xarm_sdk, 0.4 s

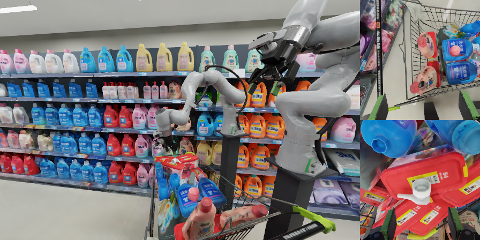R 584 -149 940, -21 -16 -96, 62 -78 0, 68. L 349 342 1385, 47 0 -88, 1 -100 0, 88. Camera 734 706 1394, -24 -94 -23, -97 25 0
right.set_servo_cartesian([583.6, -149.4, 939.7, -179.8, 15.4, 38.6])
right.set_gripper_position(656)
left.set_servo_cartesian([349.0, 342.1, 1384.9, 179.8, -28.2, 0.8])
left.set_gripper_position(850)

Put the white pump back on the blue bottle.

right.set_servo_cartesian([567.2, -162.0, 871.7, -179.7, 14.4, 37.4])
right.set_gripper_position(659)
